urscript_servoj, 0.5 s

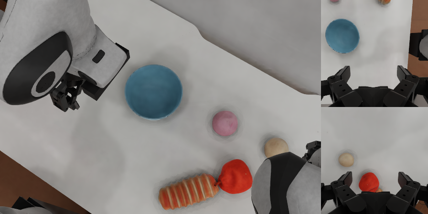R joints 6 -16 1 -150 0 134 31, 409 -204 205, 0 -1 -100, -93 -37 0, 85. L joints -1 -41 1 -154 0 111 46, 324 252 309, -2 -1 -100, -100 2 2, 85. Camera 162 -17 1010, 27 17 -95, 54 -84 0
servoj([0.0992, -0.2823, 0.0204, -2.6261, -0.0068, 2.3430, 0.5334]) # right
rq_move(0) # right
servoj([-0.0133, -0.7188, 0.0186, -2.6807, 0.0036, 1.9455, 0.8017]) # left
rq_move(0) # left

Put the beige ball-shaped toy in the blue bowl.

servoj([0.1358, 0.0525, 0.0323, -2.4581, -0.0147, 2.5026, 0.3415]) # right
